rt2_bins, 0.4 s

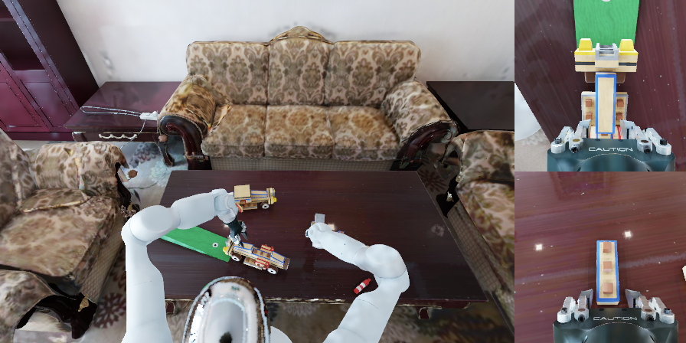R 670 -306 23, 50 -9 -86, -18 -98 0, 49. L 550 50 144, -11 -31 -95, 95 -32 0, 43. Camera -81 -59 1262, 70 4 -71, 3 -100 -3

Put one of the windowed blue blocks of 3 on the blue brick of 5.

0 131 128 124 127 128 128 232 128 128 128 128 128 128 145
